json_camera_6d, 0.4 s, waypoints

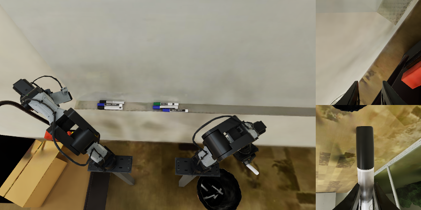R 424 275 927, 33 79 51, 90 -44 9, 16. L -504 -13 927, -23 0 97, 40 91 10, 28. Camera 965, -1 -47 -88
{"right": {"position": [0.424, 0.275, 0.927], "rotation": [-0.294, -0.429, 0.854, 0.896, -0.436, 0.089], "gripper": 0.016}, "left": {"position": [-0.504, -0.013, 0.927], "rotation": [0.888, -0.411, 0.205, 0.400, 0.912, 0.095], "gripper": 0.028}}

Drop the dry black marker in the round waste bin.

{"right": {"position": [0.424, 0.312, 0.912], "rotation": [-0.218, -0.340, 0.915, 0.933, -0.349, 0.093], "gripper": 0.011}, "left": {"position": [-0.504, -0.013, 0.927], "rotation": [0.888, -0.412, 0.204, 0.400, 0.911, 0.096], "gripper": 0.027}}
